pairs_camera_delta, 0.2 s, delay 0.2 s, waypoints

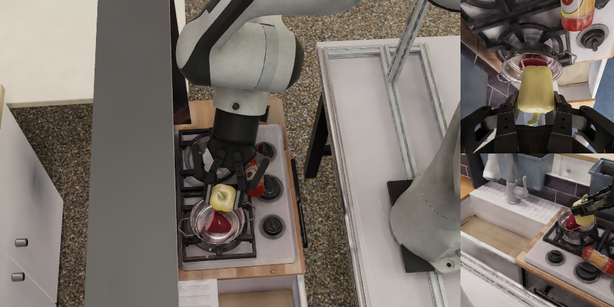R -12 74 1033, -17 95 28, 97 20 -11, 40. Camera 1049, 0 -48 -88

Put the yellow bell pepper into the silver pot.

position x=-2 y=+10 z=+9 grip=-39
